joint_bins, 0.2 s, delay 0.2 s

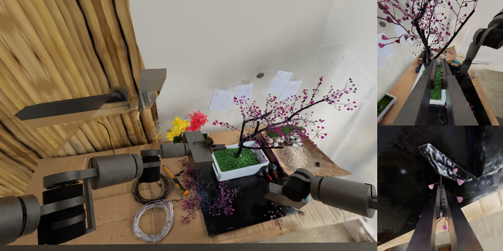R joints 133 -70 -1 52 61 -50 -117, 378 -409 18, 0 1 -100, -35 -94 -1, 3. L joints -125 -115 165 -18 15 -26 -42, 503 -135 321, 26 -93 -27, -96 -27 1, 6. Torso joints 56. Base. Camera 77 -3 911, 68 0 -73, -1 -100 -1

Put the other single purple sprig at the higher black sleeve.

125 132 128 139 120 126 138 0 128 128 128 128 128 128 128 19 128 128 128 128
